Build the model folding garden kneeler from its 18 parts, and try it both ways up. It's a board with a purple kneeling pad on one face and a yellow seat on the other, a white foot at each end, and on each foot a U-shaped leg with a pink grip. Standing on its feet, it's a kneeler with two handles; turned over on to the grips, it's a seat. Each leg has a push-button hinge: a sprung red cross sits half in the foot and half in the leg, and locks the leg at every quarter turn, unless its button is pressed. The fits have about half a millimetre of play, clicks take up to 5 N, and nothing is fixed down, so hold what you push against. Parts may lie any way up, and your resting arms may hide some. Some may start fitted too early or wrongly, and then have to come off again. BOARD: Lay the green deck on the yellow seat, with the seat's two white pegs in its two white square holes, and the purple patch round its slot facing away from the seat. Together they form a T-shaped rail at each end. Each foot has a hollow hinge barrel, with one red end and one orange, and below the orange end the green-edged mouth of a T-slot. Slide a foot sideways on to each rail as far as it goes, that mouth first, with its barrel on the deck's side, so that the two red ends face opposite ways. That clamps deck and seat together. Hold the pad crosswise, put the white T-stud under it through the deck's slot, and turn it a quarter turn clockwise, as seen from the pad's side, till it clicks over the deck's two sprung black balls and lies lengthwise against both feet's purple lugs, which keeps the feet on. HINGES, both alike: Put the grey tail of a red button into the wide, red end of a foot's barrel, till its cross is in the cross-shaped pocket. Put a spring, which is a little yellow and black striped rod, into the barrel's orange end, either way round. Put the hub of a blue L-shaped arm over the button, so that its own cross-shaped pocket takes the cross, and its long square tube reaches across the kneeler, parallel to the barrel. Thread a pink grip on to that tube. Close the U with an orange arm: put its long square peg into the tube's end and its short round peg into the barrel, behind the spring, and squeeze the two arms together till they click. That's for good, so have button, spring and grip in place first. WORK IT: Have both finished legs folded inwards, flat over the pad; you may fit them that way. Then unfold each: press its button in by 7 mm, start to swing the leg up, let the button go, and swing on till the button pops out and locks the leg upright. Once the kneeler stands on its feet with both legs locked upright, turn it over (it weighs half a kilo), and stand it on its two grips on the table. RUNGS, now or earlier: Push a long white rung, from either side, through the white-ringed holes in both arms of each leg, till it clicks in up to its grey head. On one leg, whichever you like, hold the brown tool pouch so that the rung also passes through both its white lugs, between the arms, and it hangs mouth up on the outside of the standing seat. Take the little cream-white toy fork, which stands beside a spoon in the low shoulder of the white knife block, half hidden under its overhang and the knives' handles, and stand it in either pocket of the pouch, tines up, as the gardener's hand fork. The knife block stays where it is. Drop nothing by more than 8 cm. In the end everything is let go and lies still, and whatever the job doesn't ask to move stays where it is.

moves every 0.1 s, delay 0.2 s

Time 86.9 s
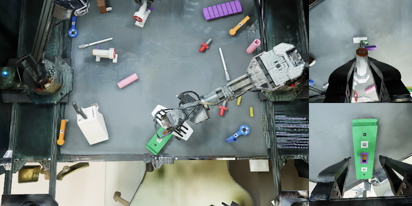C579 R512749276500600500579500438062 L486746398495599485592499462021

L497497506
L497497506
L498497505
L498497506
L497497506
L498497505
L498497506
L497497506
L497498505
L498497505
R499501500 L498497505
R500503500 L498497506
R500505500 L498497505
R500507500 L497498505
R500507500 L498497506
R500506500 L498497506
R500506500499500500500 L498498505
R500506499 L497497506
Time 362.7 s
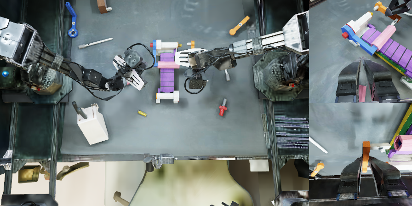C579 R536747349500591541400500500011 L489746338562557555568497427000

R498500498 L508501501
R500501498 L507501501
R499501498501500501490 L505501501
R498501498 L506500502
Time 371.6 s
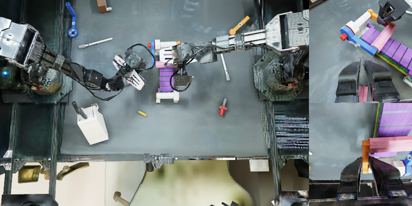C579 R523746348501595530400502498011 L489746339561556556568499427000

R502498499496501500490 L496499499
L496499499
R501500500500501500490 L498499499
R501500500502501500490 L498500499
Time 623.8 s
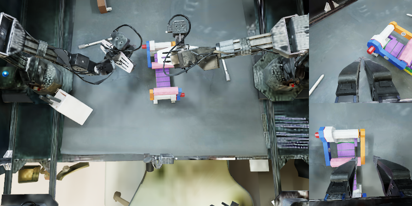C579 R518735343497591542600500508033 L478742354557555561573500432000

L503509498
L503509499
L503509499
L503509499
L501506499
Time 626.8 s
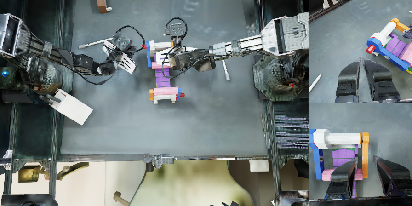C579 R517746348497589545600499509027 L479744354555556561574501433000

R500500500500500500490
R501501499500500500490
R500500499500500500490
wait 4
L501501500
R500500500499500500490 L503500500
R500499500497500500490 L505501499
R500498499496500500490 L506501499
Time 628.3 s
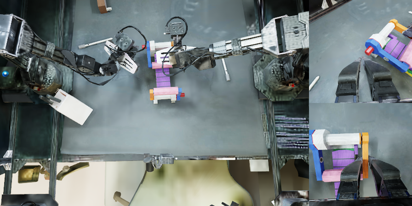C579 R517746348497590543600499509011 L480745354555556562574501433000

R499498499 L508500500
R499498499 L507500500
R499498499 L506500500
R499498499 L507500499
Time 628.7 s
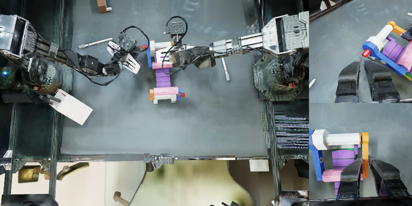C579 R517746348497591542600499509011 L483745354555556562574501433000

R499498499 L508499499
R498498498 L508498499
R498498499 L508498499
R497498499 L507498498
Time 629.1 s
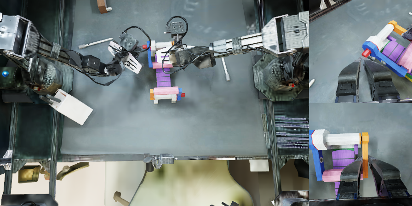C579 R517746348498591541600499508011 L484745355554556562575501434000

R497498499 L507497498
R497497499 L506497498
R497498499 L506497498
R497498499 L507497498
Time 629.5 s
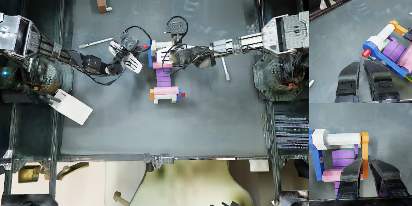C579 R518746348498591541600498508011 L484746355554556563575501434000

R497498499 L507497498
R497498499 L507497498
R497498499 L506497497
R497498499 L506497498
R497498499 L504497498
R496497499498499501490 L502497498
R497497499496499501490 L499497498
R496496499495499501490 L496496498
R496496499496499501490 L498497498
R496496499497499501490 L501497499
R496496499 L503499499
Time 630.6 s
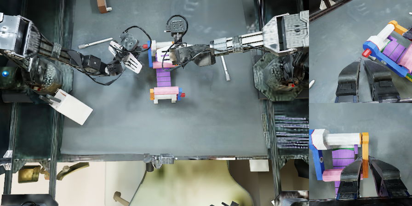C579 R518746348499592538600498508011 L484745355554556563575501434000

R496496499 L506499499
R496497499 L506499498
R496496499 L508498498
R496496499 L510498498
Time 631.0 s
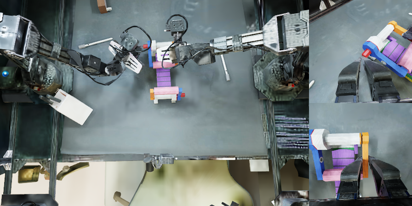C579 R518746348499593537600498508011 L484745355555556562575501434000

R496496499 L510497498
R495496499498499502490 L509497498
R495495499497499502490 L508498498
R495496498497499502490 L506498498
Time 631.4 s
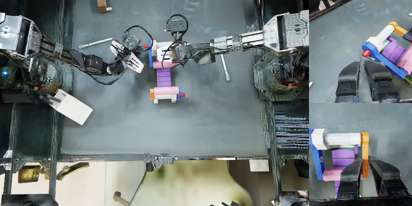C579 R518746348499593536600497508011 L486745355554556563575501434000

R495495499498500502490 L505498499
R495496499500500502490 L504497499
R495496499502500502490 L504498498
R495497499503499502490 L504498498
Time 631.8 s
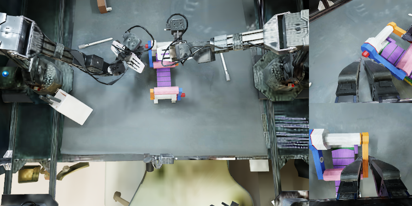C579 R518746348500594534600498508011 L486745355554556563575501434000

R496498499504499502490 L504497499
R496498500503499501490 L503498499
R497498500 L503498498
R497499499501498501490 L503499498
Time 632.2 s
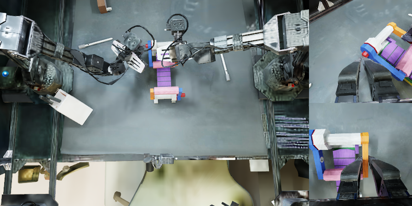C579 R518746348499594535600498507011 L486745355554556563575501434000

R497498499 L502498498
R496498500 L502498498
R496498499 L502498498
R496498499 L502498498
R496498500 L502498498
R496498499 L502498498
R496498499 L502499498
R496498499 L502499498
R496498499 L502498498
R496497499496498501490 L502498498
R496495499493498501490 L502498498
R496491500486499501490 L502498498
R496489500480500501490 L502498498
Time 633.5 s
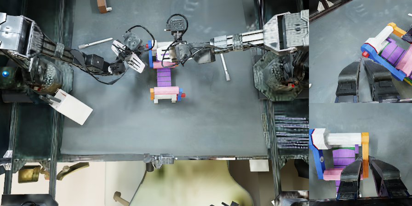C579 R518746348499594534600498508011 L487745355555556562575501433000

R497488500477501501490 L502498497
R496488501476501502490 L502498498
R496488501476501502490 L502499498
R496488501476501501490 L501498498
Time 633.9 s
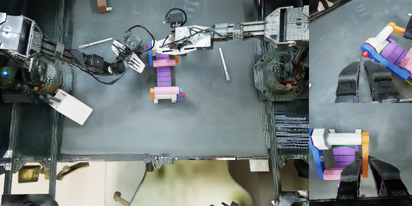C579 R518744348501599512599498510011 L487745355554556562575501434000

R496489503476501501490 L496498498
R495489504476502501490 L490499498
R495489504476502501490 L482498498
R496490504476501500490 L476499498
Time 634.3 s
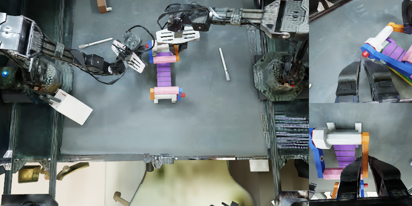C579 R518741348502599484599500511011 L487745355555556562574502433000

R497490505475501500490 L476501500
R499490505475501500490 L478503501
R499491505475501500490 L483503503
R499491505475501500490 L488503503
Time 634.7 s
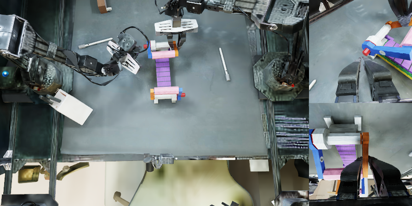C579 R517738349503591458599501510011 L482744354557555561573501432000

R500492506474501499490 L490504503
R500492506474501499490 L490504502
R499493507474500500490 L490504503
R500493507474500500490 L490504503
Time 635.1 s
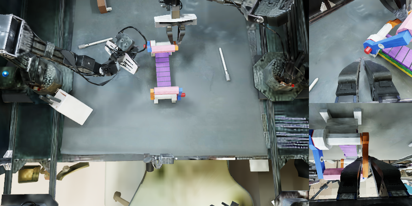C579 R517736351504575434600502509011 L481744354557555561573501431000

R500494508475500500490 L493503502
R500495507475500500490 L495502502
R500496505483500501490 L497501501
R500497504487501501490
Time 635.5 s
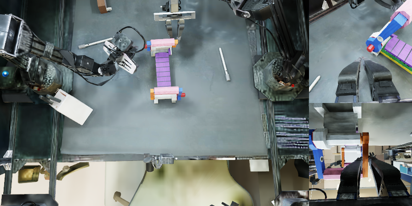C579 R517735353506554416600502508011 L479744354556555562574501432000

R500496504488501501490
R500497504488500500490
R500497503489500500490
R500497503490500500490
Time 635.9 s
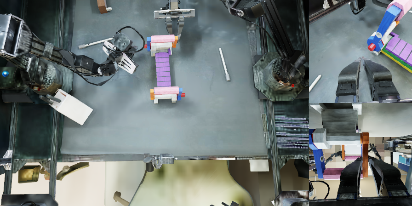C579 R517734355506541409600503508011 L479745354555556562574501433000

R500497503490501501490
R500497503492501501490
R500497503493501501490
R500498501497500500490
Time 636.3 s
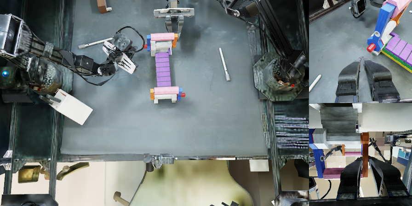C579 R517734356506532405600504507011 L479745354555556562574501433000

R500498500500500500490
R500498499503501500490
R500498498504501501490
R500497498504501501490
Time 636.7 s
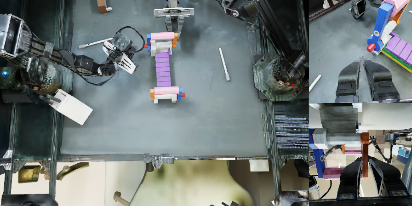C579 R517734356506530405600504507011 L479745354555556562574501433000

R500497498503501501490
R500498499
R500498499
R501498500
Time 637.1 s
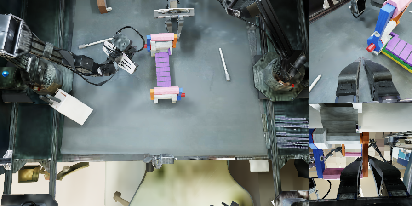C579 R516734355506534406600503508011 L479745354555556562574501433000

R500498499
R500497500
R500497500
R500497500
R500497500
R500497500
R500498500
R500497500500501501514 L496497496499503503532
R500497500500501501511 L492495492499506506532
R500497500499501501508 L483490484499510510523
R502494499 L477486478498513514500
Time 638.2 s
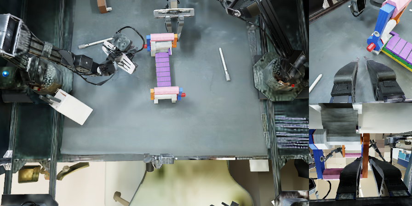C579 R516734356506536407600503507017 L478744354555557561573503431019

R501494499 L474484473497515516500
R501495499 L473485472496514516500
R501494504 L472486472496514516500
R500493509 L471486472496514516500
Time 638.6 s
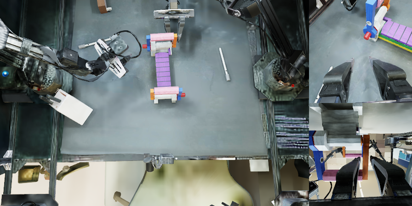C579 R516735355505535406600503507021 L470739347553567551559515420032

R499491517 L472485472496513516500
R499490525 L473484471496514516500
R499495524 L475482471496514516500
R500499520 L477481471496514516500
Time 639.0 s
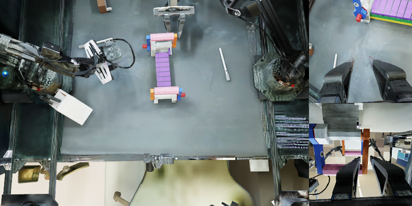C579 R516731357506535406600505508021 L458734338545580541539523411032

R499502511 L477481471497514516500
R499503506 L477480471497515516500
R499504503 L476480470497516517500
R499505503 L477479471497515516500
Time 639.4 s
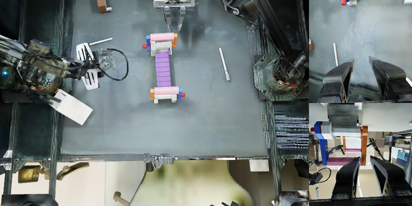C579 R516729363505535406600505508021 L448728329533589531518526405032

R499505503 L476480471497515516500
R499505504 L476480471497515516500
R499503503 L476480471497515517500
R499501502 L476480471497515517500
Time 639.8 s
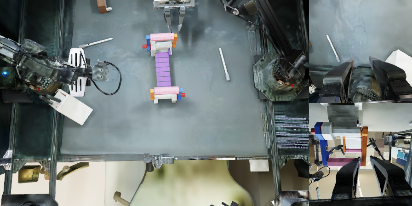C579 R516730363505535406600505508021 L438722320517596523494525403032

L476480471498516517500
L475481471498516517500
L475481471498516517500
L476481472497515517500
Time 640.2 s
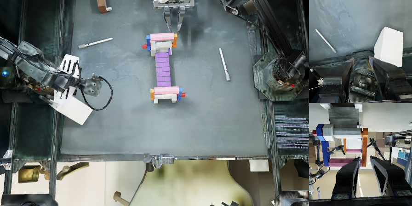C579 R516730363505535406600504507021 L428716311500598519472518406032

L485487480498510511500
L487489482498509510500
L488489482498509509500
L488489481498509510500
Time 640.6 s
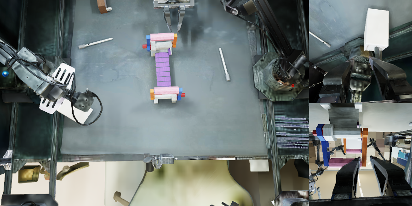C579 R516730363505535406600504507021 L420710304486597518455509411032

L491492484498507507500
L493497487498506506500
L494500489498505505500
L494501490499505504500
